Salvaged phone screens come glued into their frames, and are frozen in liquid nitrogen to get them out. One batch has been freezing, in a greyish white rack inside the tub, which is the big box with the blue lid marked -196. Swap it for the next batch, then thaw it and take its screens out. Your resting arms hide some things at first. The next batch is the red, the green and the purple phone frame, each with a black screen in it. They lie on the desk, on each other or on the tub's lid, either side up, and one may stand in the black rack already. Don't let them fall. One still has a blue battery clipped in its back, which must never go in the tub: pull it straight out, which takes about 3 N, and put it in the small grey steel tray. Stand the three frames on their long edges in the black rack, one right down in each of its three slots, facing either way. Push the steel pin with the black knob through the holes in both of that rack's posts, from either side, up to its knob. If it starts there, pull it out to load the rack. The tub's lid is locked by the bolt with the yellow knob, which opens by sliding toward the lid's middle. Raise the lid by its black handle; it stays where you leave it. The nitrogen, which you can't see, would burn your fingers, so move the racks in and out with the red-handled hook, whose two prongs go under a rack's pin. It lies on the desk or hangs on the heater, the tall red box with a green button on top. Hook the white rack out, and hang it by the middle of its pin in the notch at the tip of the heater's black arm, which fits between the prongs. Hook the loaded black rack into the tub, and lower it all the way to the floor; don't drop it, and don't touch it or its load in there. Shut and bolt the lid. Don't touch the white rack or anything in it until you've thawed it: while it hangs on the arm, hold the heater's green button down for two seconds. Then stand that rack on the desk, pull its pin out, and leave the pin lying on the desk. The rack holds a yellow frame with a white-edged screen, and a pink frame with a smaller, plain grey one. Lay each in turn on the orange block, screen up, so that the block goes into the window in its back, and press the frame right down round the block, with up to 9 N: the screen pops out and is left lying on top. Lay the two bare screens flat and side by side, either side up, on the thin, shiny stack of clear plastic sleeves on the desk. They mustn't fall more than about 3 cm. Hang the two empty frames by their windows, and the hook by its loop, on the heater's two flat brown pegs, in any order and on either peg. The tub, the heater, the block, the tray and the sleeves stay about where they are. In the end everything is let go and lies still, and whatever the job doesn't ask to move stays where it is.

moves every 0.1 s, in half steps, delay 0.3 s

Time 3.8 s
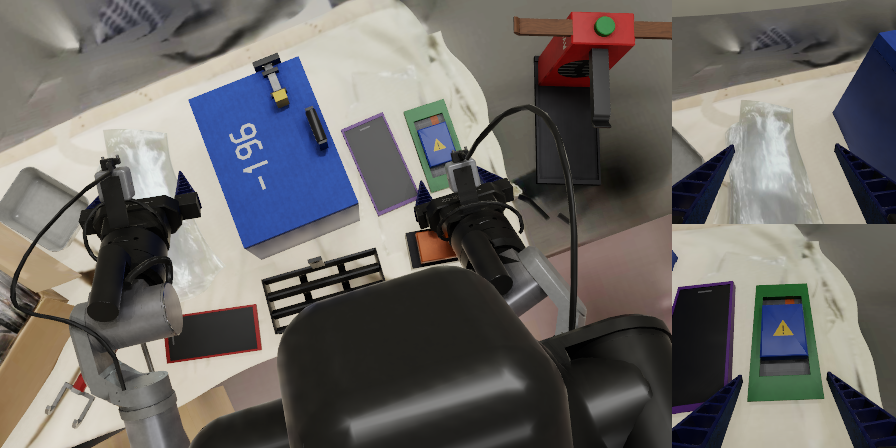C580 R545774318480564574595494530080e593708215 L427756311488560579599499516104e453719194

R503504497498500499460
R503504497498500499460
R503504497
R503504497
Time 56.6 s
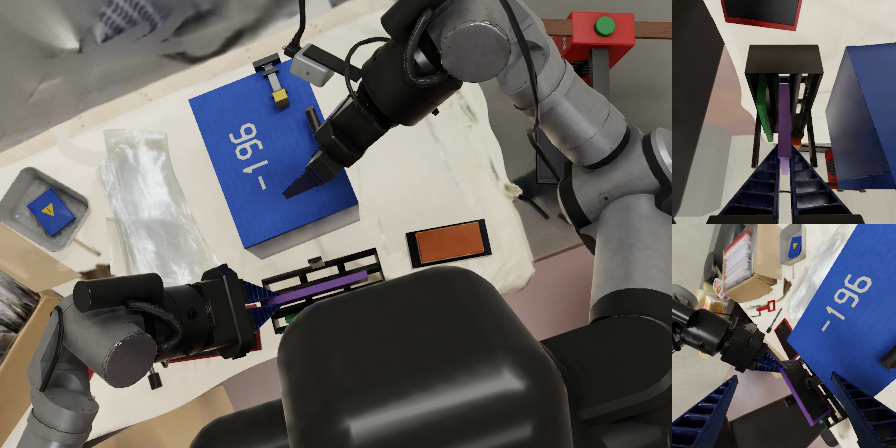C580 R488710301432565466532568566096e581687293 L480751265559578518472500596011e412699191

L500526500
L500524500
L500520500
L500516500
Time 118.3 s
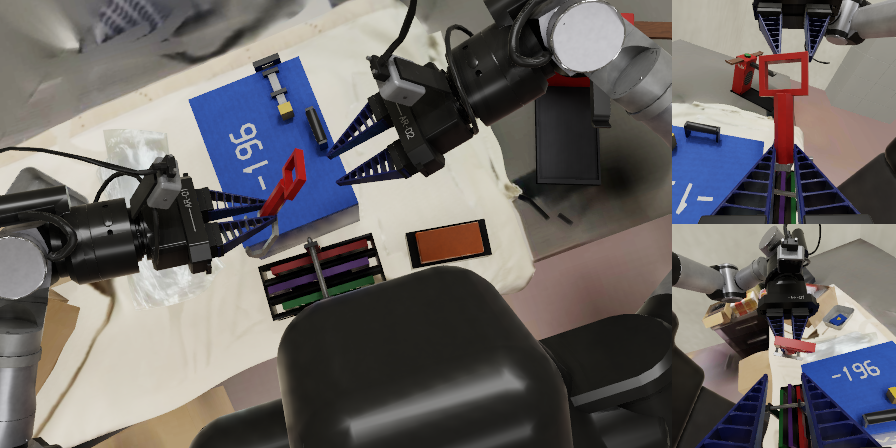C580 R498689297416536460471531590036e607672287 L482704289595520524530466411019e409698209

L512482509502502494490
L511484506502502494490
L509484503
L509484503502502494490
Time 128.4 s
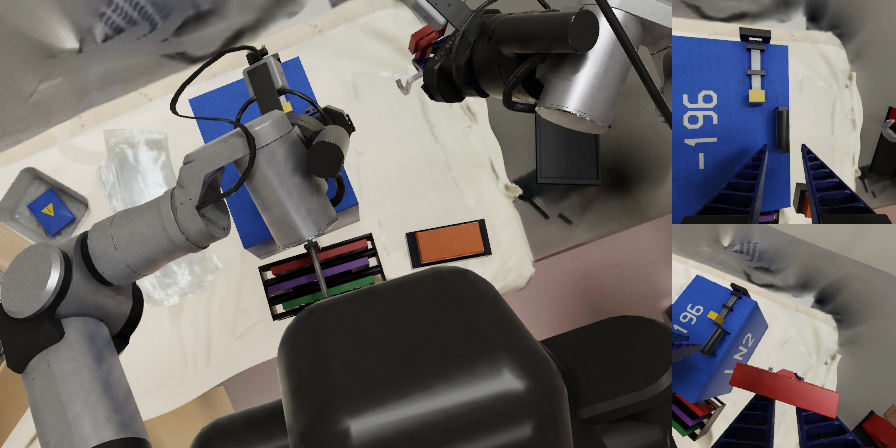C580 R526706340451578538562501578019e615650284 L493725321507588548590473535036e432680261

L499526519e503498503
L498522512501500503464e501496503
L495506507501500503464
L499498504502500501479
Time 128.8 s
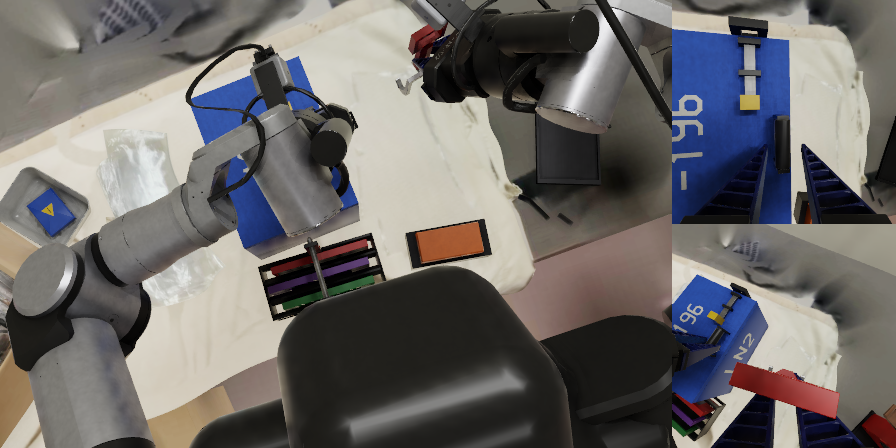C580 R526706340451578538562501578019e615650284 L494733324507588546590474536036e434682260

L499498504502500501485
L499498504502500501485
L499498504502500501485
L485464499505500493490
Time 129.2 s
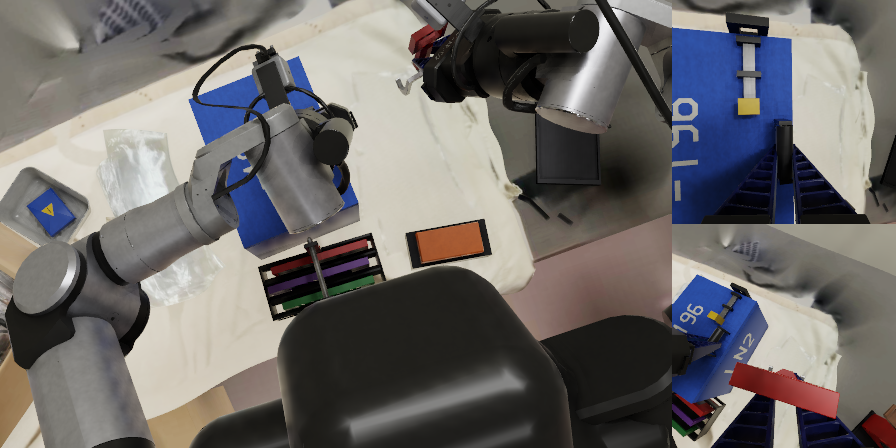C580 R526706340451578538562501578019e615650284 L493735324506588546590475536016e433682260

L472432494507500486490
L459418489509500482490
L454424487509498482490
L444432484509498482490
L439436482510500480490
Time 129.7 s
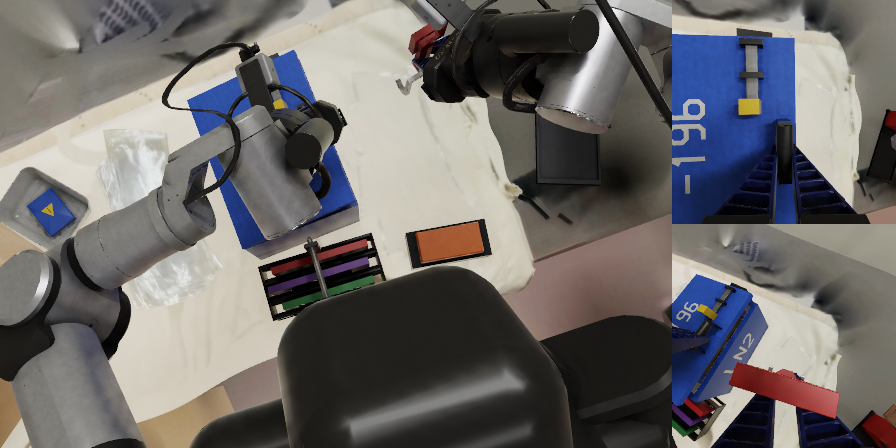C580 R526706340451578538562501578019e615650284 L490726323513586549588468535016e427680258

L437448481509500482490
L437458481507498486490
L452472486506498489490
L448478485506498489490
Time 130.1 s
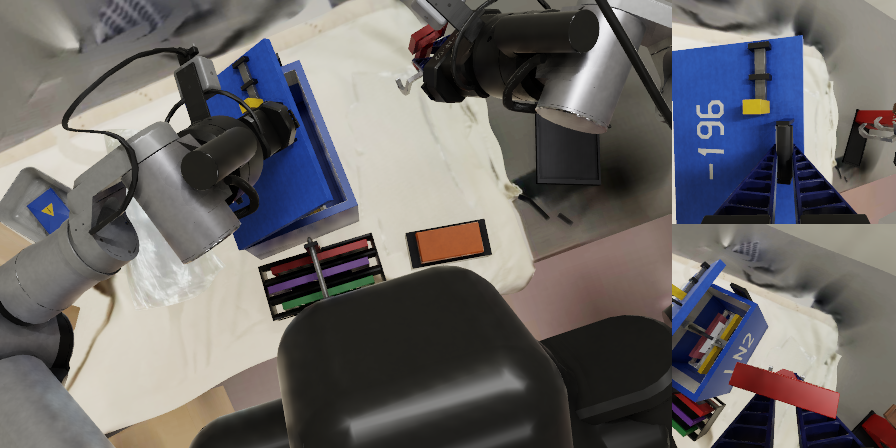C580 R526706340451578538562501578019e615650284 L479713319525581553582454532016e413678248

L437480481507498488490
L444484484506498489490
L444492484504498489490
L433494479505498487490e478510415
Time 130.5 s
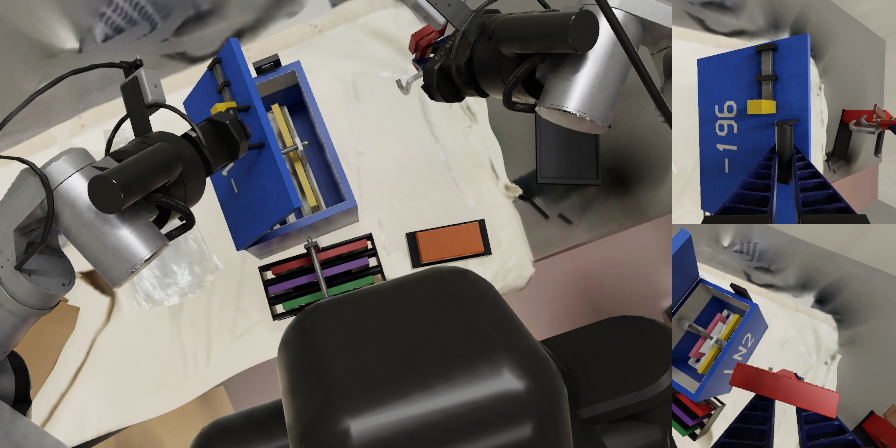C580 R526706340451578538562501578019e615650284 L469707315532576556578445530016e403677235

L440496482504496489490e486512429
L446504484504496489490
L448508485504498489490
L448510485503496491490
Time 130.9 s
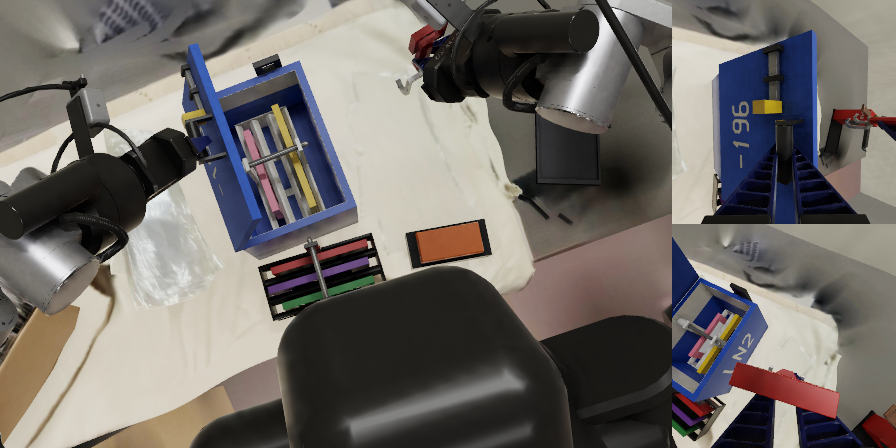C580 R526706340451578538562501578019e615650284 L458705311539571559572437528016e397677219

L461510490502496494490
L467510492501498496490
L471510491501498496490
L475510493501498496490
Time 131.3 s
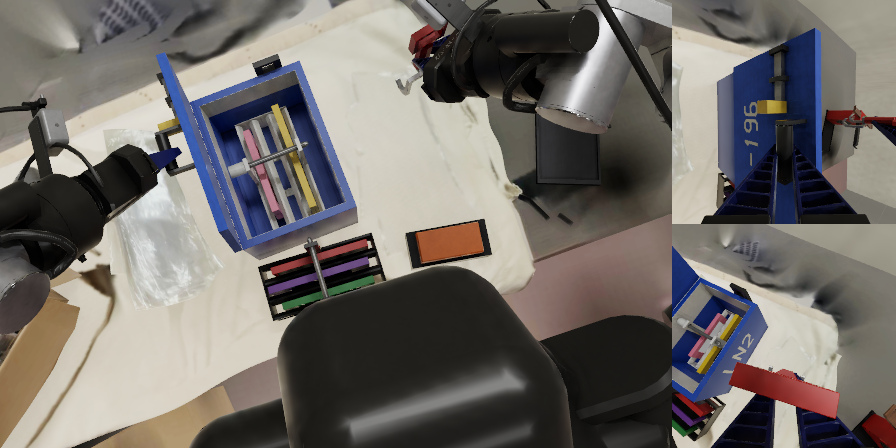C580 R526706340451578538562501578019e615650284 L450706307544566561567431526016e396679208

L479510494
L482508496500498496490
L484508496
L484508496
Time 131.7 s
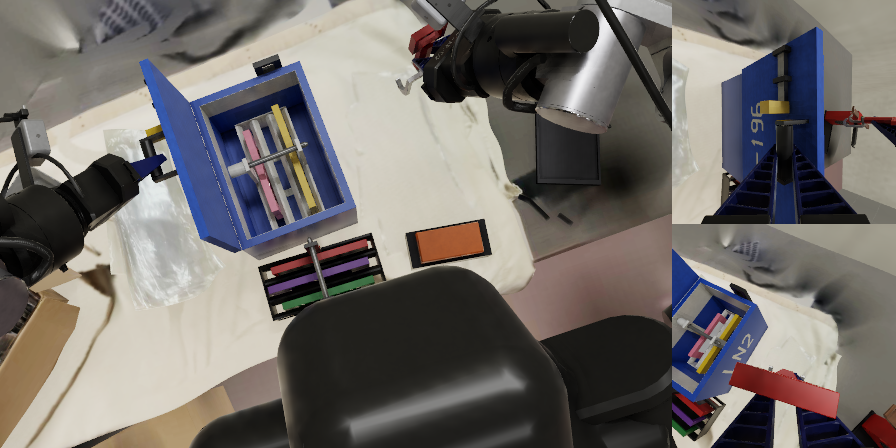C580 R526706340451578538562501578019e615650284 L445707306546563562565428525016e396680203

L484508496501498498490
L486506497
L490504498
L494504500
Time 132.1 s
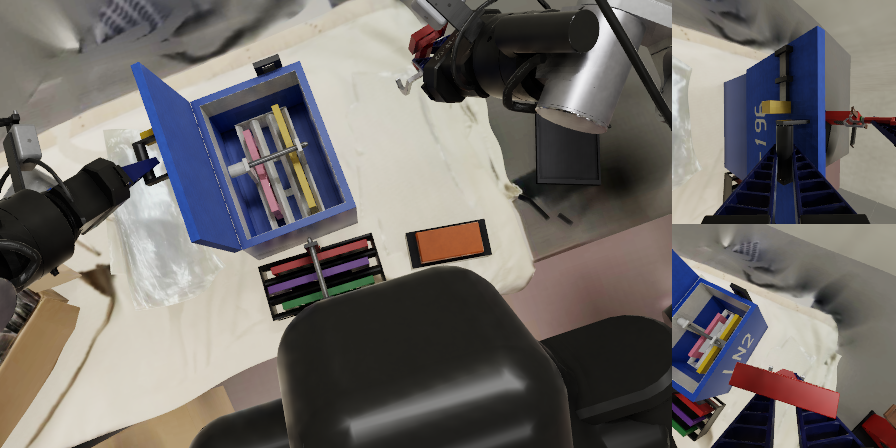C580 R526706340451578538562501578019e615650284 L443708305547562563564427525016e397680201

L496502500
L496502500
L496502500
L496502500
L496502500
L496502500
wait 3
R474500484500502500490
R447500470500506500490
R432498460502504501490
R458498476
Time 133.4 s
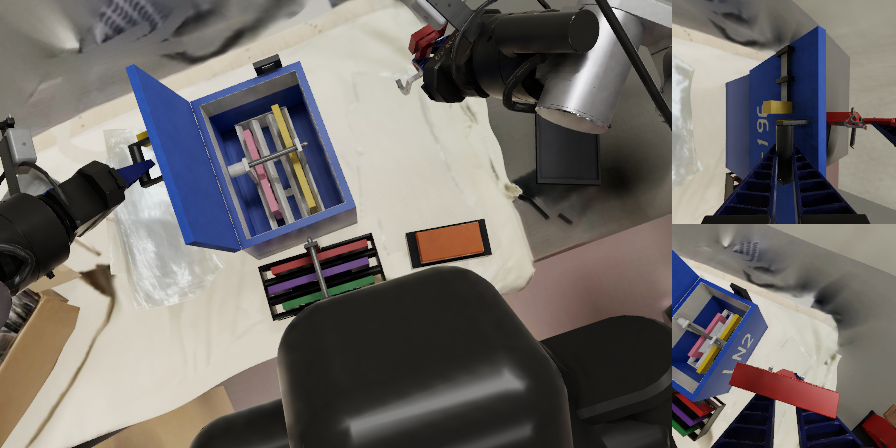C580 R525706340452578539563500577019e615651285 L442709305547562563563427525016e397681200

R458502474500502500490
R448506472500508500490
R434506460499504502490
R462504475
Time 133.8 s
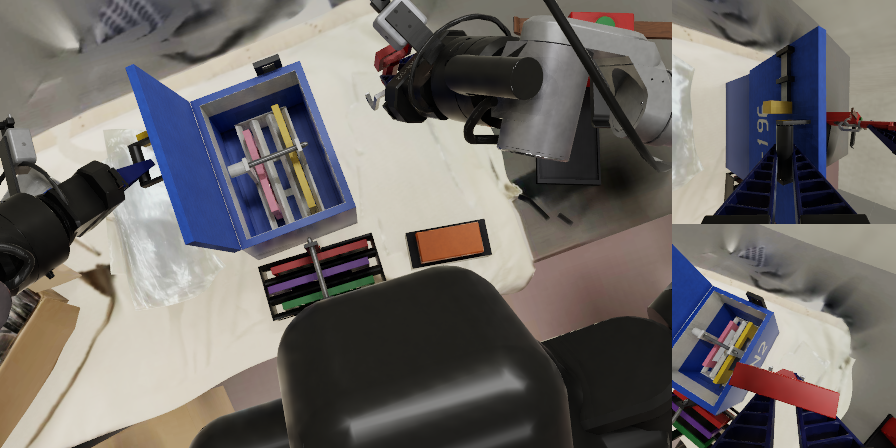C580 R515706334453578541566500575019e608655291 L442709305547562563563427525016e397681200

R462508477500504500490
R450514473501508498490
R434516460500504500490
R463510478
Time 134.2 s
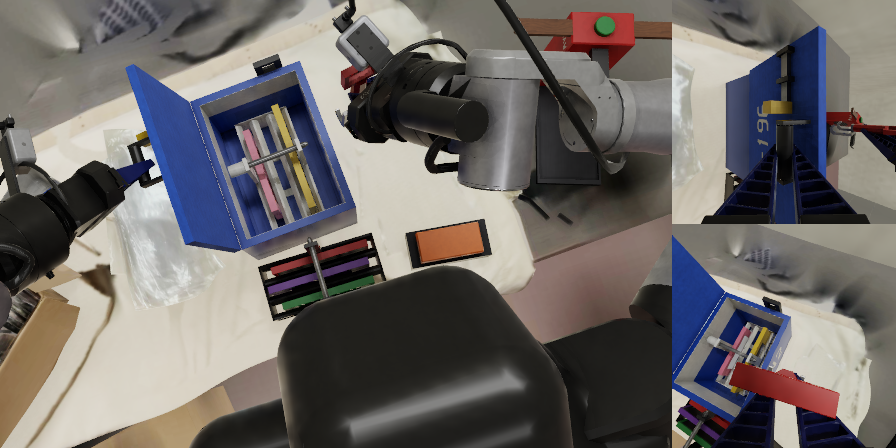C580 R505708329455578543570501572019e598660297 L441709305547562563563427525016e397681200

R465514479500504500490
R452520474500508500490
R443522464500504500490
R466516481
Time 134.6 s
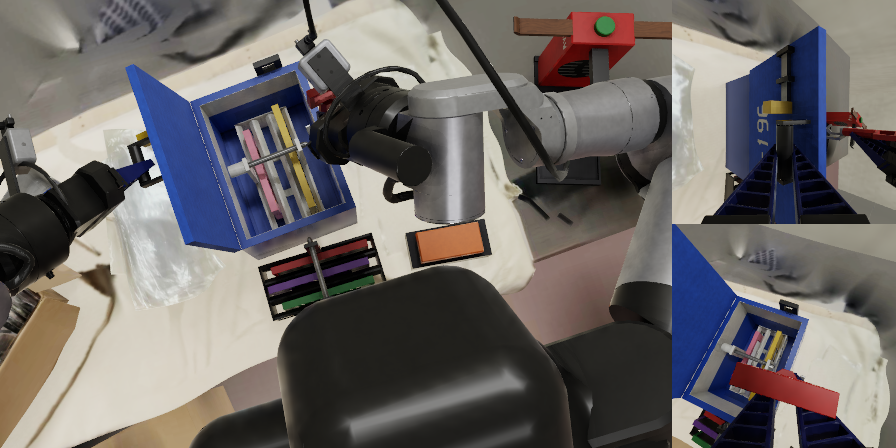C580 R495710323456578545573501569019e586665301 L441709305547562563563427525016e397681200

R473514486500504500490
R473516486500506500490
R472516483
R481512489498502499490e473488505
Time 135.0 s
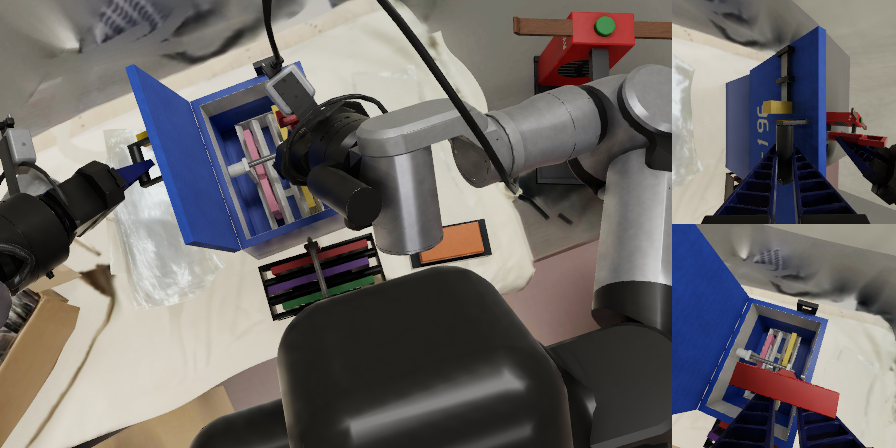C580 R486714318458577547575501566019e574669303 L441709305547562563563427525016e397681200

R484510492500504500490e478482507
R486506493
R488508491
R489506496500502500490
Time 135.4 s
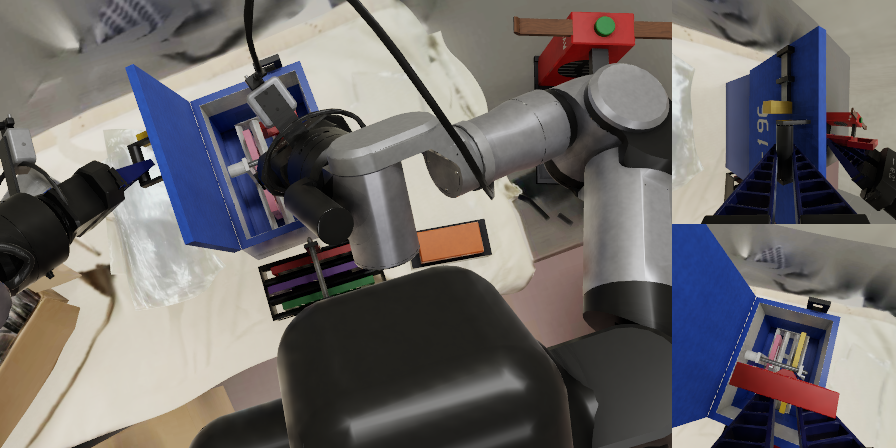C580 R481717316459578548577501564019e568670304 L441709305547562563563427525016e397681200

R489506494
R489506494e483484505
R494504498e489478507
hold
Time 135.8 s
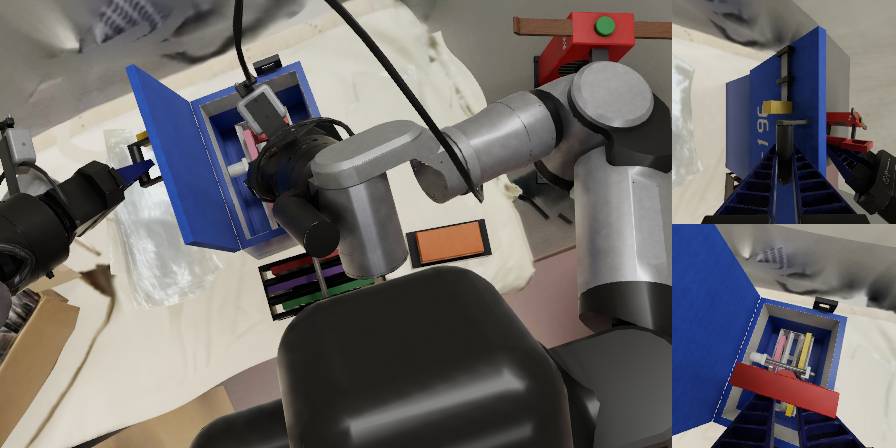C580 R478718314459577549577501563019e564669304 L441709305547562563563427525016e397681200

hold
hold
hold
hold
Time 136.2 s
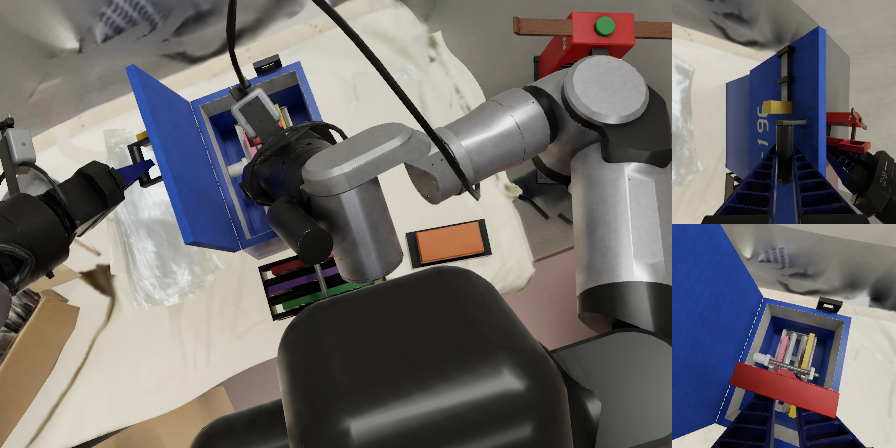C580 R477719314460577549577501563019e563667304 L441709305547562563563427525016e397681200

hold
R501530498499502497490
R501558496
R503566492
R504560495
R499546502
R499536504
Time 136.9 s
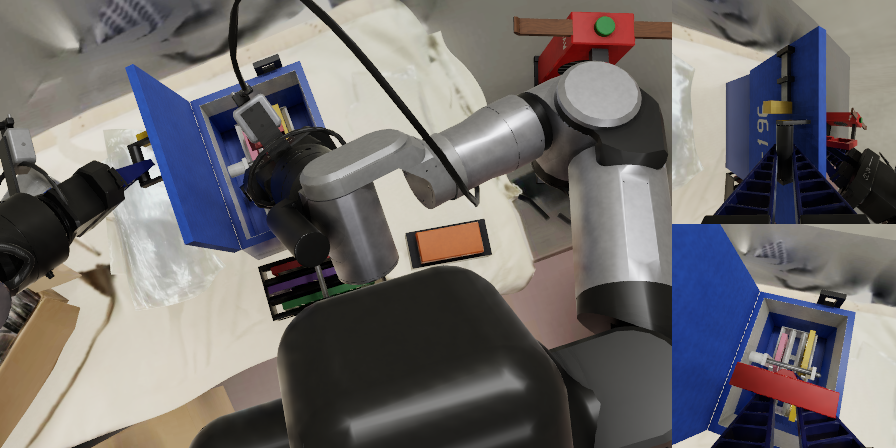C580 R477725314461578549578500562019e563670304 L441709305547562563563427525016e397681200

R494520511
R493514512
R491506518
R491502518
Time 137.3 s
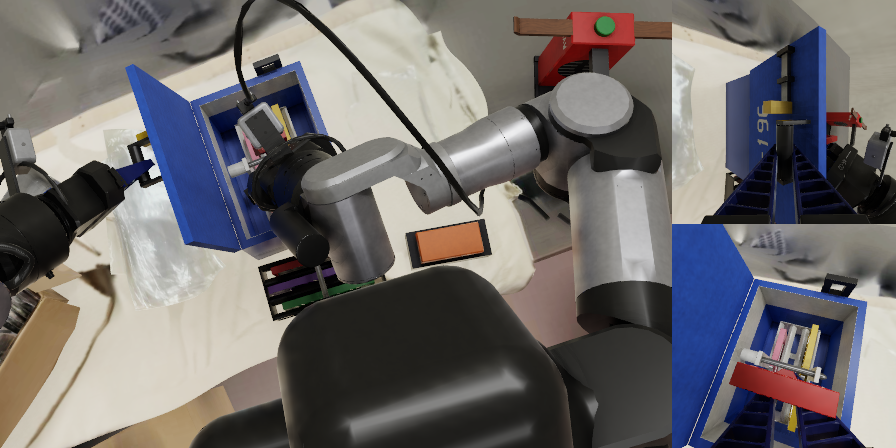C580 R477734315461578549578500562019e564674302 L441709305547562563563427525016e397681200

R494490511
R497478501
R499474497
R498474499
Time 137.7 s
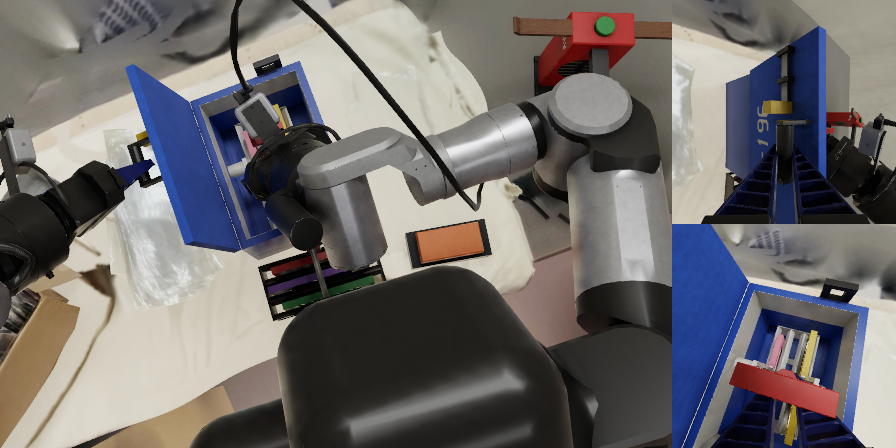C580 R476735318461578549578500562019e563674302 L441709305547562563563427525016e397681200

R500454500
R499432502498498499490
R492412505
R493410506e490462509
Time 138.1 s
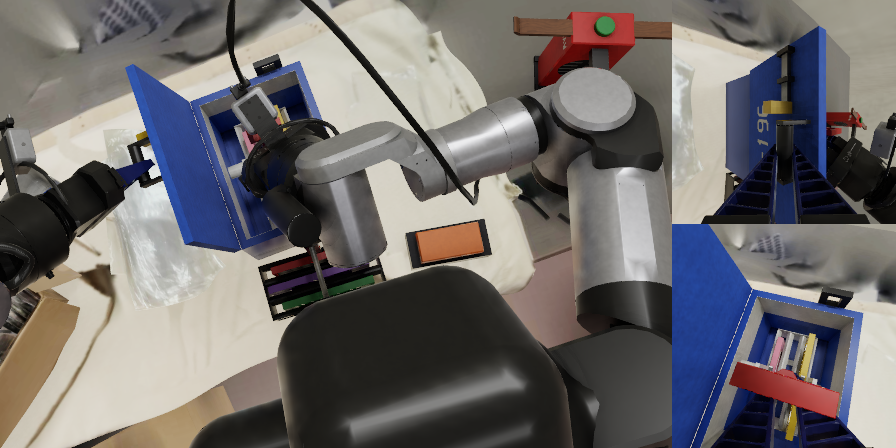C580 R476730318462579548578500562019e563671303 L441709305547562563563427525016e397681200

R493410506499500502490e488460508
R494412504
R493410508
R495412507500500500490
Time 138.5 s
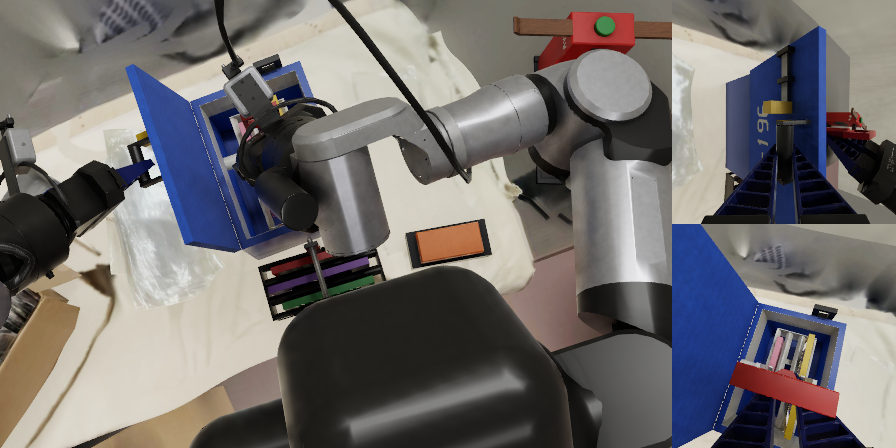C580 R476715318462580546578501563019e562663305 L441709305547562563563427525016e397681200

R495412507e494428504
R495410507499500502490e497422501
R495444507
R497478508
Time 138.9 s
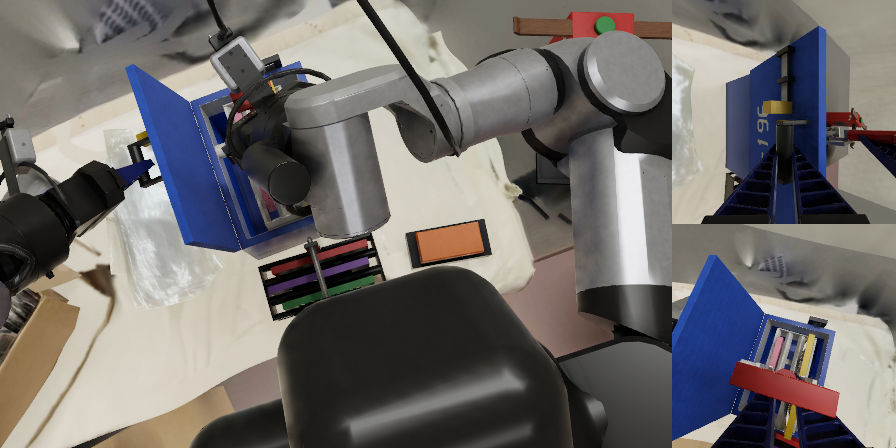C580 R476698318463582544578501563019e559654306 L441709305547562563563427525016e397681200

hold
hold
hold
hold
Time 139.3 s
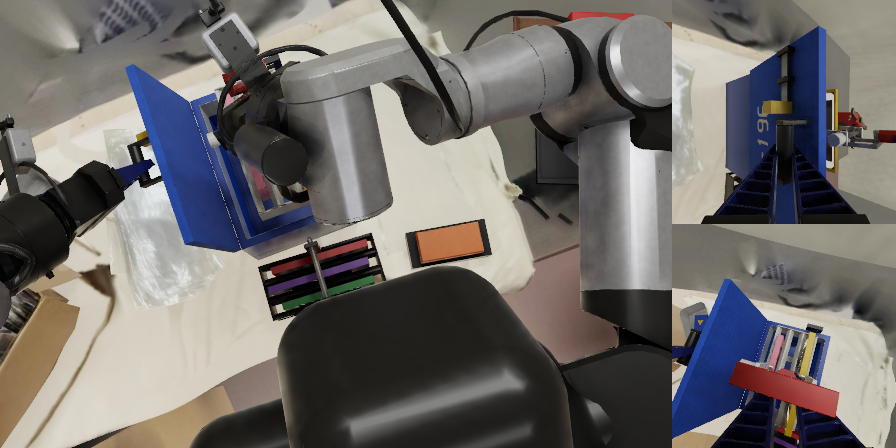C580 R475690319462581544578502563019e559646307 L441709305547562563563427525016e397681200

hold
hold
hold
hold
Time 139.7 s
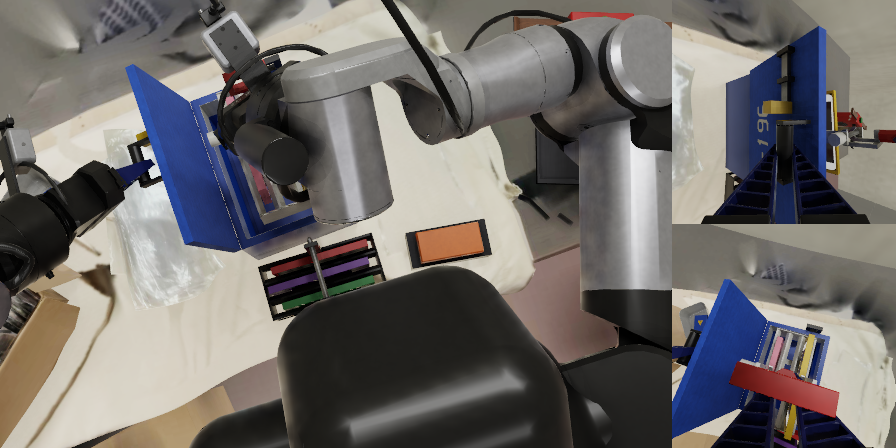C580 R475689319462581544578502563019e559646307 L441709305547562563563427525016e397681200

hold
hold
hold
hold
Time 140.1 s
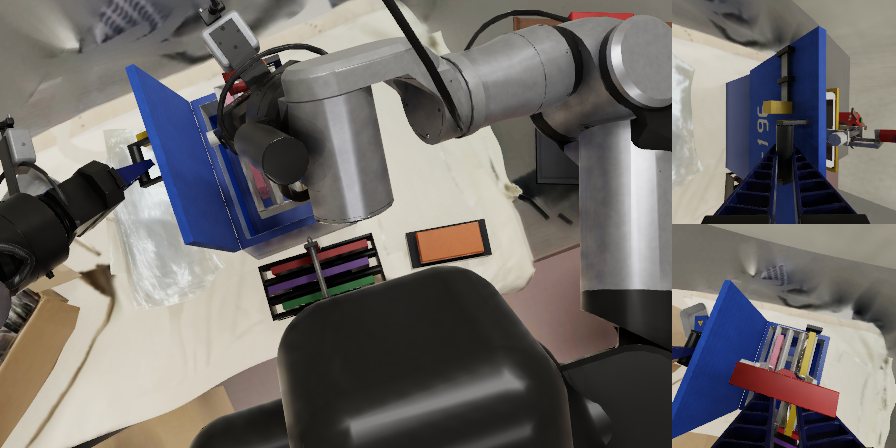C580 R475689319462581544578502563019e559645307 L441709305547562563563427525016e397681200

hold
hold
hold
hold
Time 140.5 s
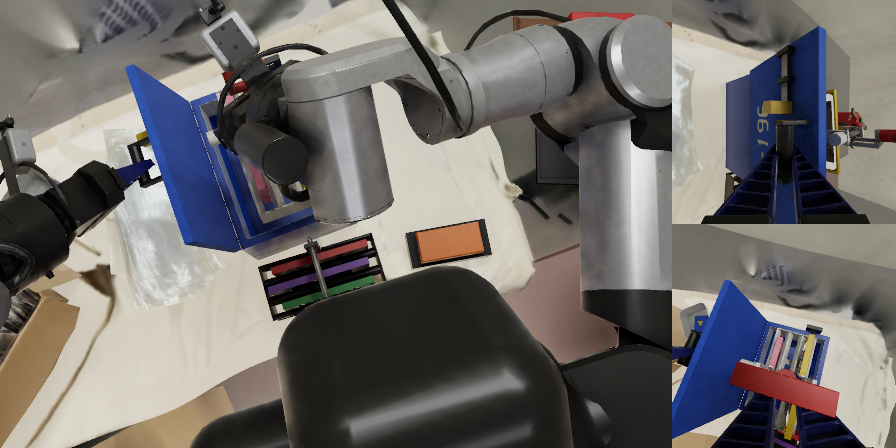C580 R475689319462581544578502563019e559645307 L441709305547562563563427525016e397681200

hold
hold
hold
hold
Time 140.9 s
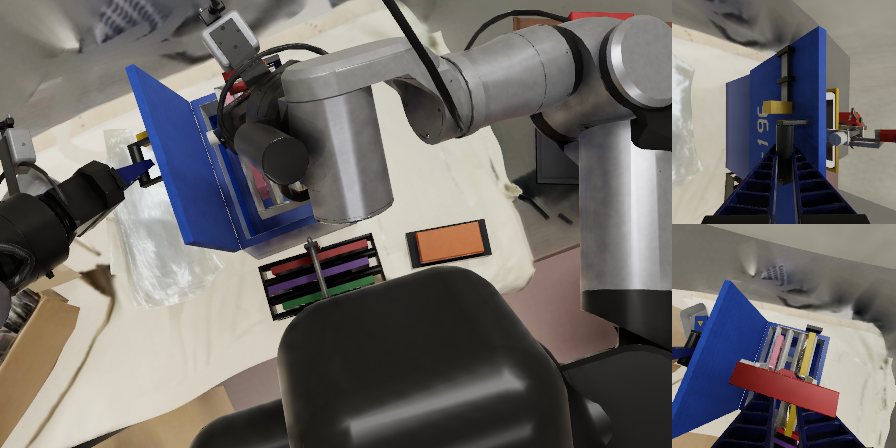C580 R475689319462581544578502563019e559645307 L441709305547562563563427525016e397681200

hold
hold
hold
hold
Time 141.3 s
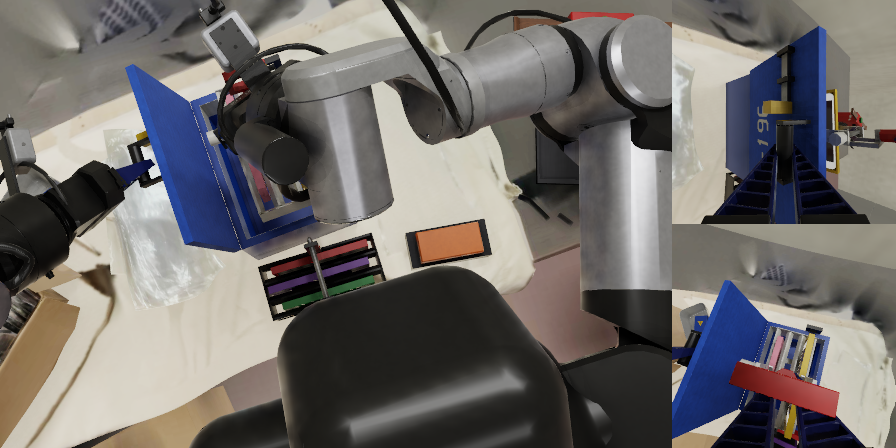C580 R475689319462581544578502563019e559645307 L441709305547562563563427525016e397681200

hold
hold
hold
hold
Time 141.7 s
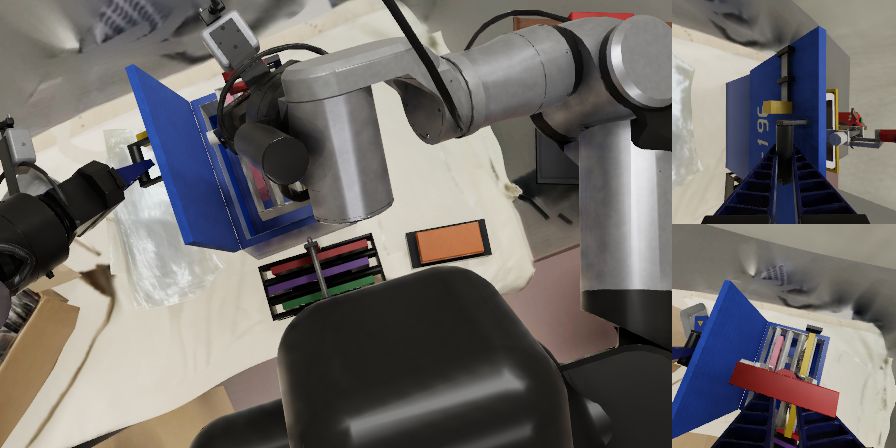C580 R475689319462581544578502563019e559645307 L441709305547562563563427525016e397681200

hold
hold
hold
hold
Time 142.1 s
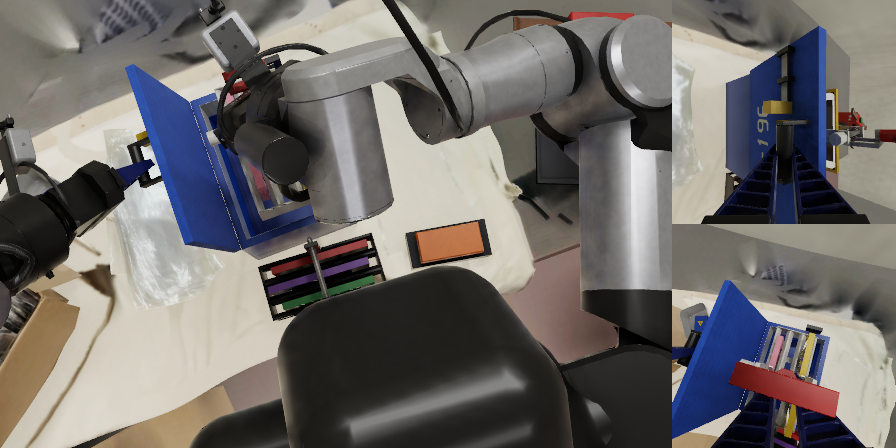C580 R475689319462581544578502563019e559645307 L441709305547562563563427525016e397681200

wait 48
R508500503
R518500504
R531500507500502500490
R543498512e549478499
R556498516498502499490e566474495
R564494522
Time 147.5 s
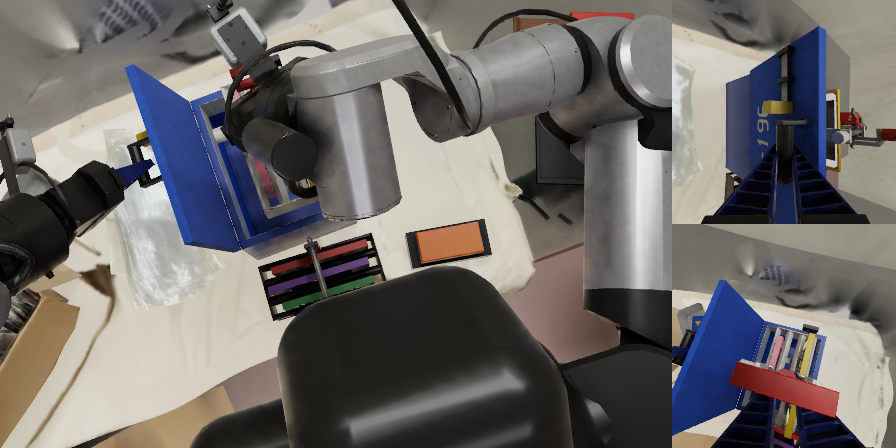C580 R478689320462581545578502562019e562645307 L441709305547562563563427525016e397681200

R545498512
R543500512499502502490
R555500514497502501490
R563502519
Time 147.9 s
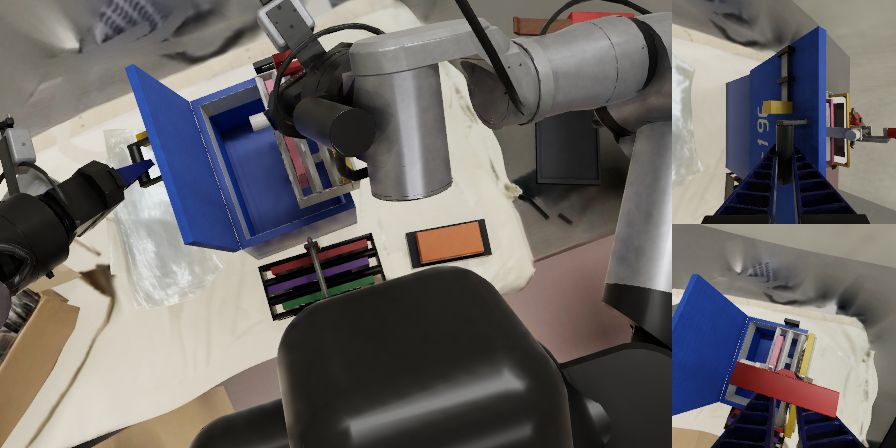C580 R490688324464582545579502561019e575642306 L441709305547562563563427525016e397681200

R560504516500504500490
R563506515
R557506513498504499490
R558512511497506501490
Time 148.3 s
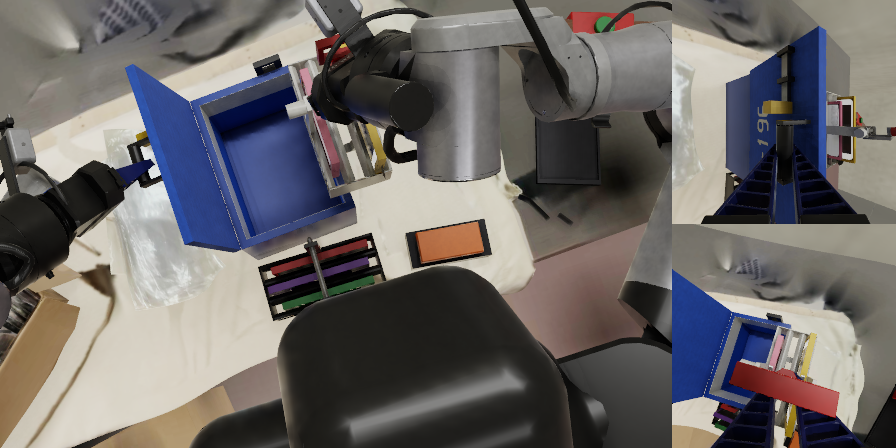C580 R501688327464582545580502559019e586642303 L441709305547562563563427525016e397681200

R562516510497506501490
R559518509
R553522507497506501490
R556530504497508501490
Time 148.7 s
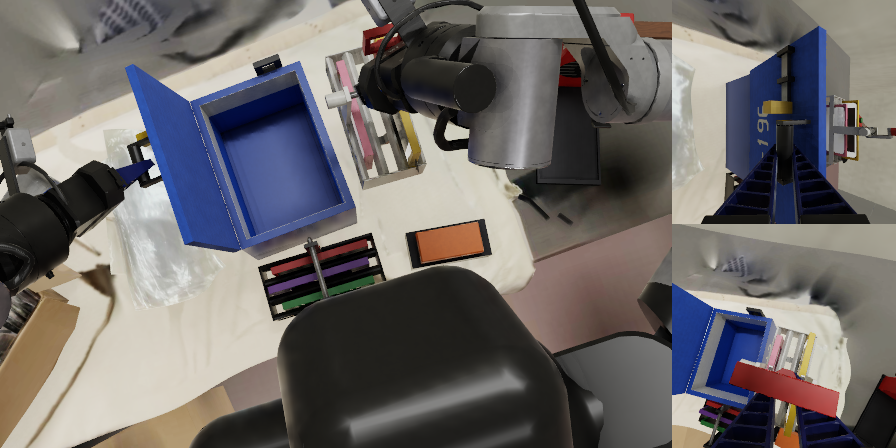C580 R514690331466582546583502556019e599641297 L441709305547562563563427525016e397681200

R554530503498508499490
R552532502498508499490
R555536501498508499490
R554538499498508499490
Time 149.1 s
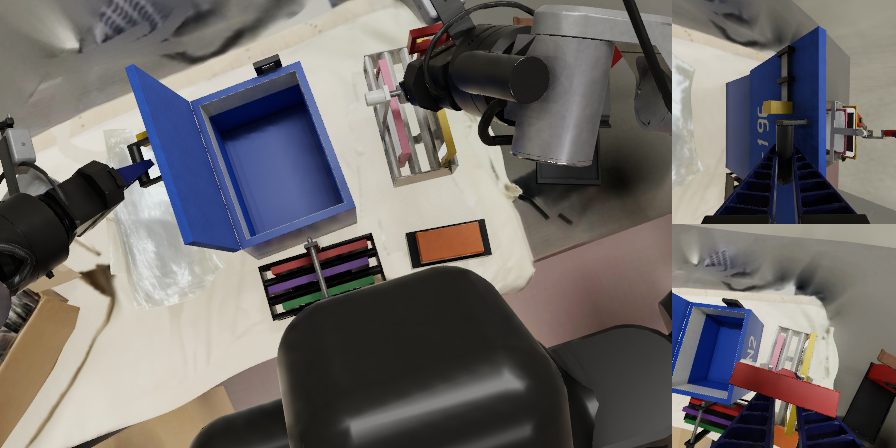C580 R526695332469583547585503552019e609640289 L441709305547562563563427525016e397681200

R548538498498508499490
R544536497498508499490
R537532497498506499490
R522520498
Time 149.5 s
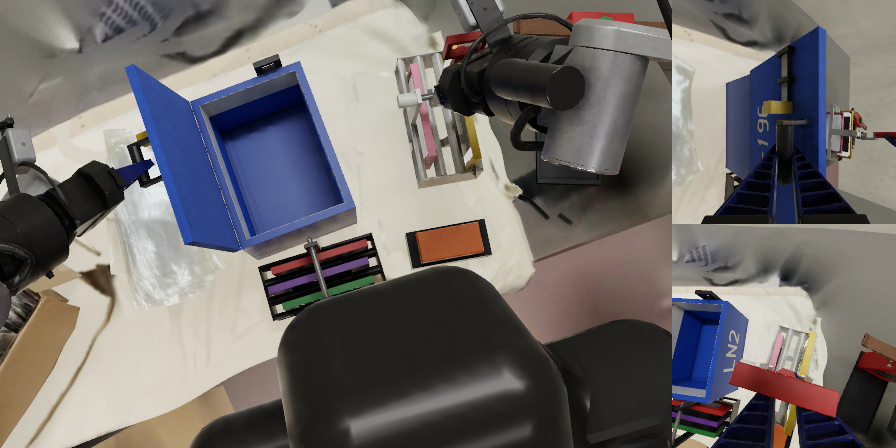C580 R537701333472583548588503547019e616637281 L441709305547562563563427525016e397681200

R518516496497504501490
R518516498
R518516498498504499490
R513514499
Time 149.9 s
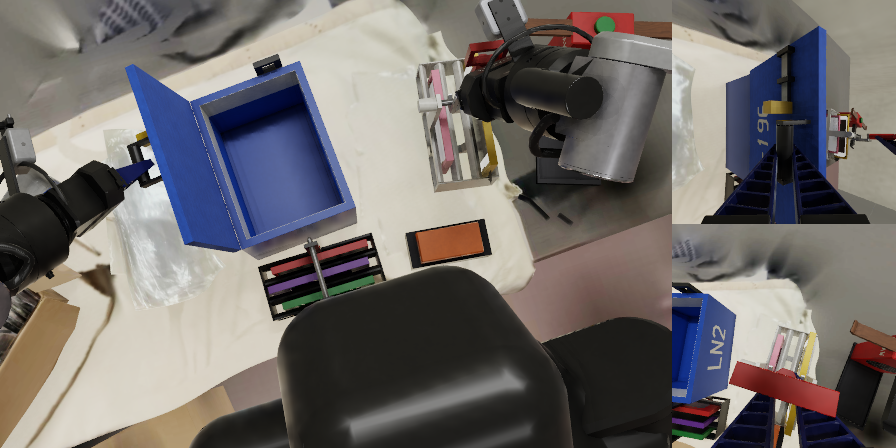C580 R544707333474583549590503543019e620634276 L441709305547562563563427525016e397681200

R511512498
R508508496
R507508498500502500490
R509510499
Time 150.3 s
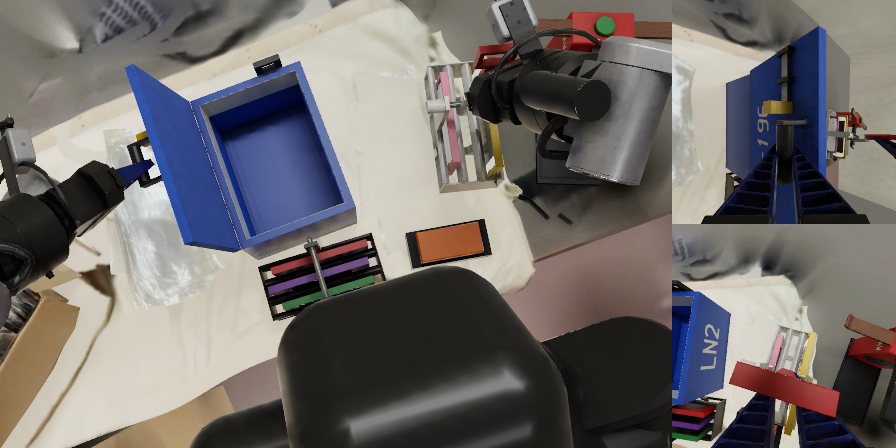C580 R547709333475584549591503541019e621633274 L441709305547562563563427525016e397681200

R511512498497502501490
R505508498
R503504499
hold
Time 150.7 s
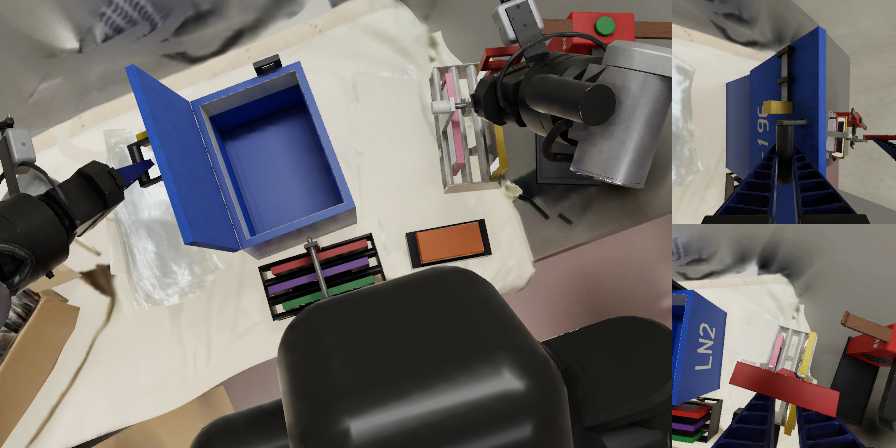C580 R549711333475584549591503540019e621632273 L441709305547562563563427525016e397681200

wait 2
Re506524502
Re512552502
Re512572502
Re508574503
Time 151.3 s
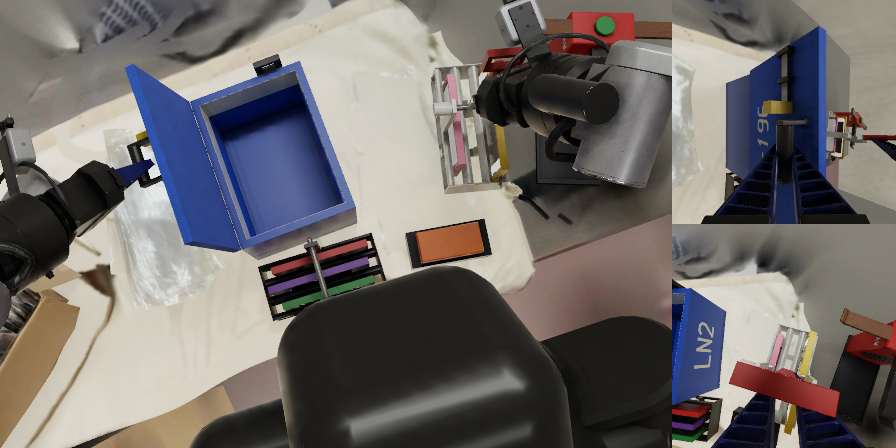C580 R550711333475584549592504540019e622633272 L441709305547562563563427525016e397681200

Re503572503
Re499570504
Re494572504
Re490572505
